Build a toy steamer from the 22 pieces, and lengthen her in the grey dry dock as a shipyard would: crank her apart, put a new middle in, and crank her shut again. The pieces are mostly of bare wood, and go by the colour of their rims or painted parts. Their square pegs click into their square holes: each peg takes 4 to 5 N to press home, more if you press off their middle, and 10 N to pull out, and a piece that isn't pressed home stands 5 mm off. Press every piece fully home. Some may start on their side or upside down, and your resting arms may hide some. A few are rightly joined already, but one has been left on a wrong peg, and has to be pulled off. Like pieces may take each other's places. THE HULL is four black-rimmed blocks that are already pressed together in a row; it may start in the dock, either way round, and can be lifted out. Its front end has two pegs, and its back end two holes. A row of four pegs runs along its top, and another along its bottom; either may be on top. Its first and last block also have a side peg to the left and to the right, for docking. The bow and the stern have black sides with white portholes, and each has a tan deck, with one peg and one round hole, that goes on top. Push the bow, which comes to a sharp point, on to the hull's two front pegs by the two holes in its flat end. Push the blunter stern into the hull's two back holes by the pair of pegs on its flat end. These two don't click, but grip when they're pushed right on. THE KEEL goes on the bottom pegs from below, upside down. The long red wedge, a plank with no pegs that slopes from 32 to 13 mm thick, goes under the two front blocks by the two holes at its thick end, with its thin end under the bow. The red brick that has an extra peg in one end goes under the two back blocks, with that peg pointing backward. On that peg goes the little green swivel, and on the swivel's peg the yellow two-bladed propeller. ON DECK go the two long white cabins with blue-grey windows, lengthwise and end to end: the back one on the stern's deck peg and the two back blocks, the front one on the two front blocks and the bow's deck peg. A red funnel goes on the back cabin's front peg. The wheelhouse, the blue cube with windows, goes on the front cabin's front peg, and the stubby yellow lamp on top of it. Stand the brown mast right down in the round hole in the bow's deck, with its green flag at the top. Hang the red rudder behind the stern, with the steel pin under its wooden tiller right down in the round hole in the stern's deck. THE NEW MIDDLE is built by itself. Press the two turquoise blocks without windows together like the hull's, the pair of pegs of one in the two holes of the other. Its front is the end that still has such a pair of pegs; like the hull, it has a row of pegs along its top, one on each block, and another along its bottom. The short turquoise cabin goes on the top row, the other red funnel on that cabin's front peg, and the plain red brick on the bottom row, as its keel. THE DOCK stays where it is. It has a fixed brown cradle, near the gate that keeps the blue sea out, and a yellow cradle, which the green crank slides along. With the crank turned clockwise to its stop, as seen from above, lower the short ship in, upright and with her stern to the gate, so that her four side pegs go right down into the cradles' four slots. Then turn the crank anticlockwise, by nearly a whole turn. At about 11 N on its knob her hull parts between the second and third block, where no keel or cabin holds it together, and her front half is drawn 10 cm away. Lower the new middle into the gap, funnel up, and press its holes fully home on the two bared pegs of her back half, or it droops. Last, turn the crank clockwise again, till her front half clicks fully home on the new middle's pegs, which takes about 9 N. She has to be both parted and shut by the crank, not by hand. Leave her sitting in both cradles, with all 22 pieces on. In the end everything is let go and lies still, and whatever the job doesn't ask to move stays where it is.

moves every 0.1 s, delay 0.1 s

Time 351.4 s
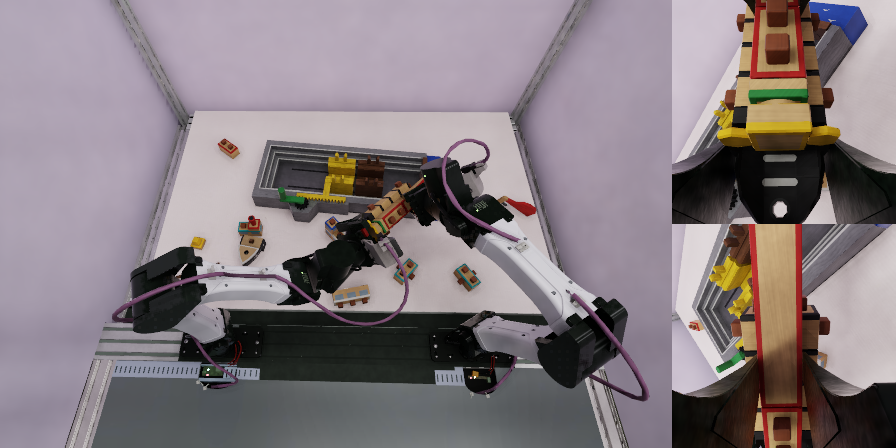C561 R537687367495571570553562442031 L515692352564517575551565443063

R501502498
R501502498
R501502498
R501502498
R501502498
R501502498
R502502499
R502502499
R502502499
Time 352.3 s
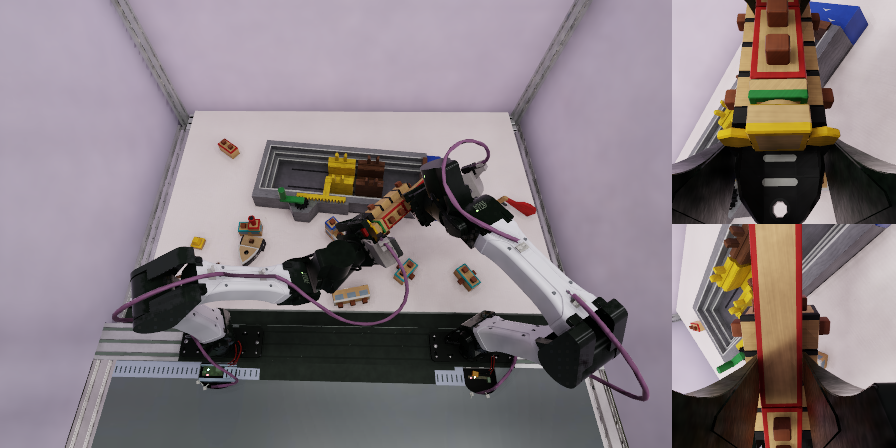C561 R537687367495571570552562441031 L515692352564517575551565443063

R501502499
R501502499
R501502499
R501501499 L500500500
R501501499
hold
L499499499
L497499497
L492498491500500500514
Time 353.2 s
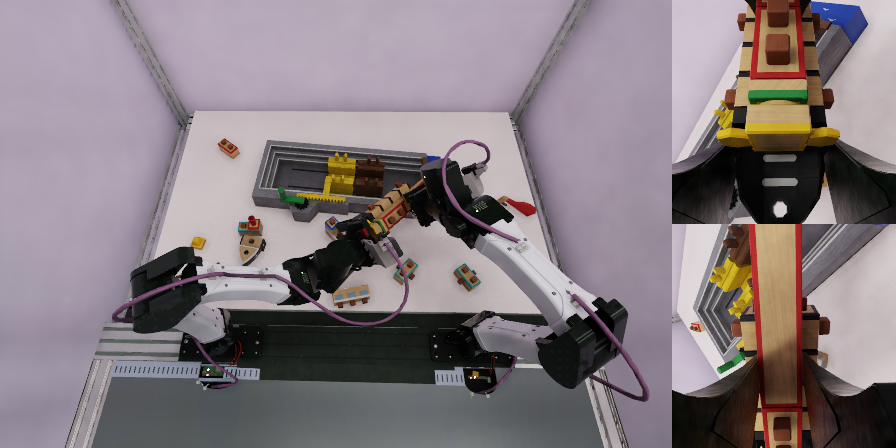C561 R537688367495571570552562441031 L515692352564517575550565443063

L487497485500500500512
L486497485500500500512
R503501501 L481502485500499502512
R504500501 L477514490499497505511
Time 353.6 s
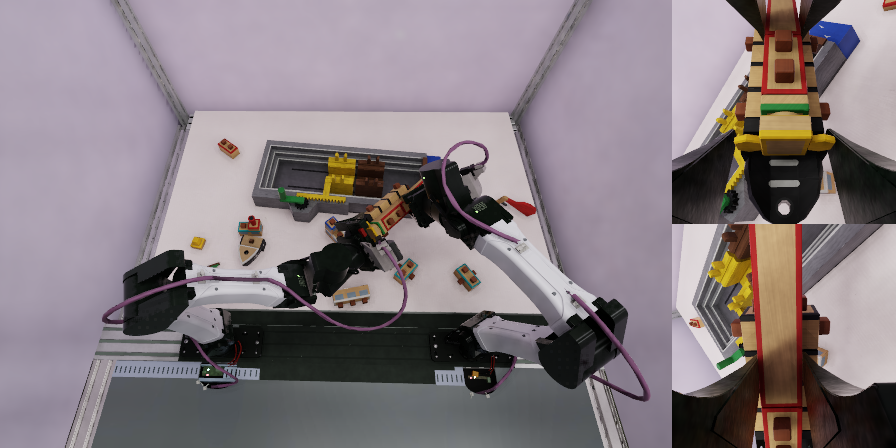C561 R536688366493572569552562441031 L515685348568511573552562442077

R504500502 L476521491498496507508
R504499502 L476522492498495507500
R504499502 L476520494498494507500
R504499502 L477520496498494507500
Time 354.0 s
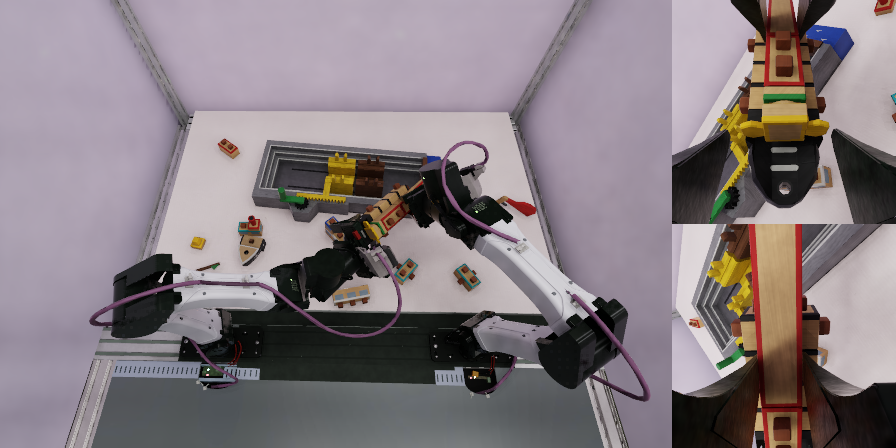C561 R536688366493572569552562441031 L514685344569512571551563441085

R504499502 L477520497498494507500
R504499502 L477520496498494506500
R504499502 L478521497498494506500
R503499501 L480522499498494506500
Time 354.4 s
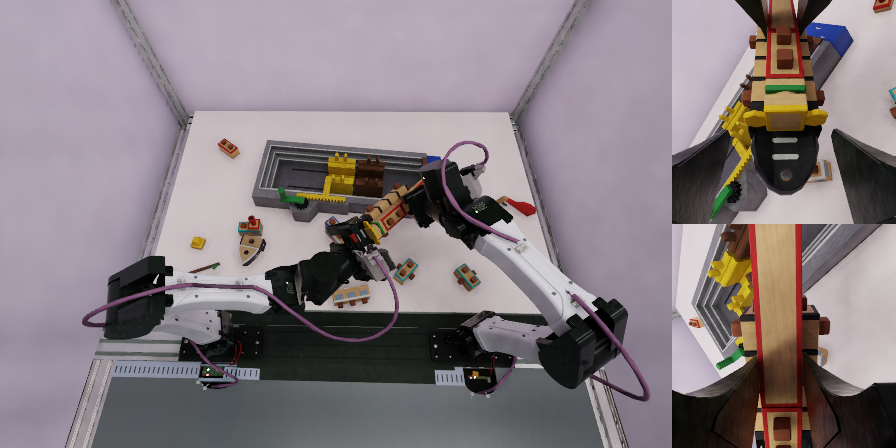C561 R536688366493572569552562441031 L512684342569512571550563441085

R503499501 L482521501498494506500
R503499501 L482522502498494506500
R503499501 L482522502498494506500
R502499501 L483522502498494506500
R503499501 L483521502498494506500
R502499501 L483521502498494506500
R502499501 L483521502498494506500
R502499501 L483521502498494505500
